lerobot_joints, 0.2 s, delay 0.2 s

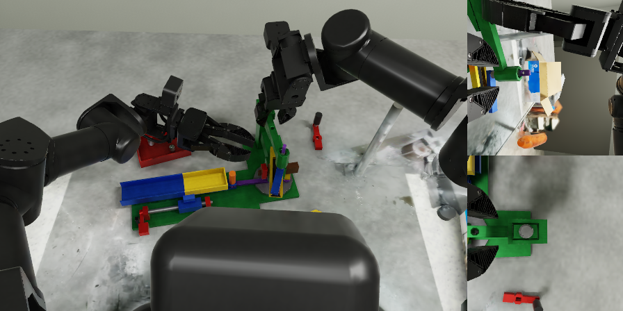R joints -93 -22 88 -67 -149 53 -65, 569 -50 171, 29 8 -95, 21 -98 -2, 35. L joints -78 34 -110 -61 81 -29 -69, 479 8 174, -24 -96 -16, -97 24 0, 26. Camera -20 18 833, 59 2 -81, 4 -100 0
{"right_j1.pos": -93.4, "right_j2.pos": -22.0, "right_j3.pos": 88.2, "right_j4.pos": -67.1, "right_j5.pos": -148.9, "right_j6.pos": 53.2, "right_j7.pos": -64.7, "right_grip.pos": 33, "left_j1.pos": -78.1, "left_j2.pos": 33.8, "left_j3.pos": -109.5, "left_j4.pos": -60.7, "left_j5.pos": 80.6, "left_j6.pos": -29.0, "left_j7.pos": -69.5, "left_grip.pos": 25}

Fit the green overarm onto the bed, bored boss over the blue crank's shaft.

{"right_j1.pos": -100.2, "right_j2.pos": -22.2, "right_j3.pos": 87.1, "right_j4.pos": -66.1, "right_j5.pos": -159.6, "right_j6.pos": 56.7, "right_j7.pos": -72.5, "right_grip.pos": 34, "left_j1.pos": -78.1, "left_j2.pos": 33.8, "left_j3.pos": -109.5, "left_j4.pos": -60.7, "left_j5.pos": 80.6, "left_j6.pos": -29.0, "left_j7.pos": -69.5, "left_grip.pos": 26}
